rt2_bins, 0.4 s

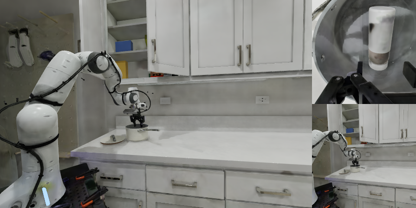R 618 288 106, 17 8 -98, -41 91 0, 63. Camera 58 -678 342, 62 78 -4, 78 -62 -2

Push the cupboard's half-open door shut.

0 106 98 163 147 82 114 201
